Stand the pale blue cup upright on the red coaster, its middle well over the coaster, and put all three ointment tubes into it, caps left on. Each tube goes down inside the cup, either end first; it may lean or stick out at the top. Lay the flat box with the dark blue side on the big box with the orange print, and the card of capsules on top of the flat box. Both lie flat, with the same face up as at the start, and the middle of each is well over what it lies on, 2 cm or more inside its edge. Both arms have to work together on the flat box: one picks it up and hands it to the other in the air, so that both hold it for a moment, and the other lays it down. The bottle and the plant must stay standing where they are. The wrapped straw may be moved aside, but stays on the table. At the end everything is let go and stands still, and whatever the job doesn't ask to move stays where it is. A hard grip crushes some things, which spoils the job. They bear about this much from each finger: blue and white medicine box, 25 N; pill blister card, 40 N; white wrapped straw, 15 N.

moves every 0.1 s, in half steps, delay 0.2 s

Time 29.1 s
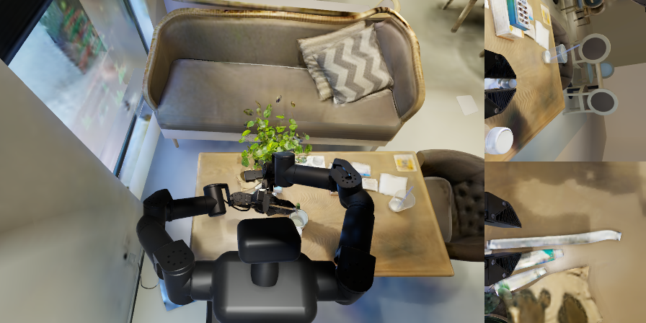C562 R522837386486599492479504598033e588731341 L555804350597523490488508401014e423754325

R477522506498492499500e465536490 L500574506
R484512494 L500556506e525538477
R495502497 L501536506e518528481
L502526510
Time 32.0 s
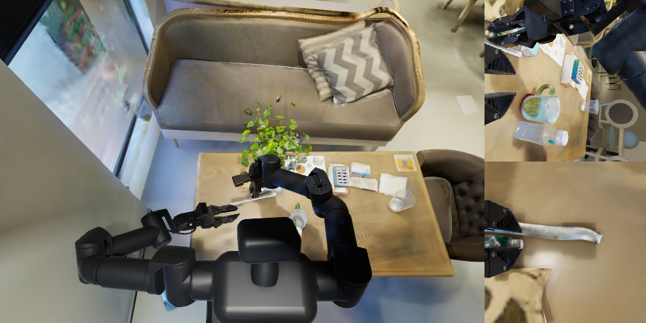C562 R510851387487598486465509593019e570745339 L493804348588537529531501405024e386730286

L502502493
L502502493
L502504493
L502504493
L501502496
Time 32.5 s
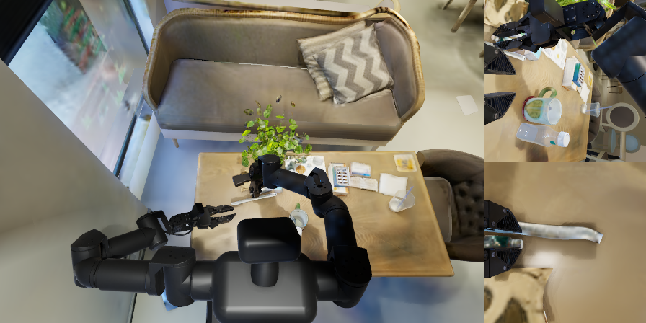C562 R511851387487598486466509594019e570745339 L490803348588537530532501405024e385727283

hold
hold
R500476500
R500454500
R490422492500500502490
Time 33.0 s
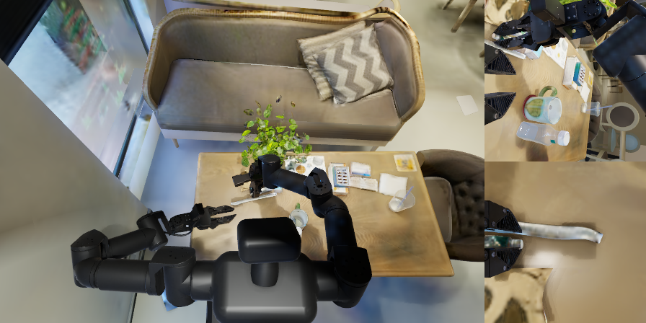C562 R510851387487598486466509593019e570744339 L490804347588537530532500405024e385727283

R479404483501500504490
R493384465500506525490
R515374455499514546490e669488465
R559382454498520556490e705510421
